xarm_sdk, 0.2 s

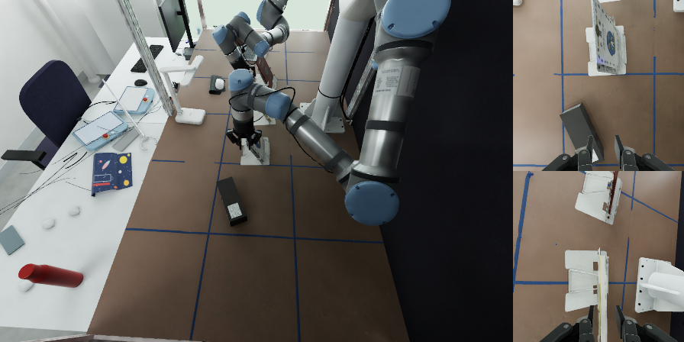R 447 -17 234, -46 -6 -89, -88 -8 46, 34. L 445 518 307, 0 1 -100, -100 3 0, 34. Camera 375 1096 1008, 2 -55 -84, -100 -3 0
right.set_servo_cartesian([446.8, -17.3, 234.1, 152.4, -0.8, -84.5])
right.set_gripper_position(331)
left.set_servo_cartesian([444.6, 517.6, 306.9, 179.9, 0.3, -91.5])
left.set_gripper_position(335)

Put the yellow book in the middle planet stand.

right.set_servo_cartesian([466.4, -46.2, 279.3, 154.4, -0.7, -84.5])
left.set_servo_cartesian([444.6, 517.5, 307.0, 179.9, 0.3, -91.5])
left.set_gripper_position(331)
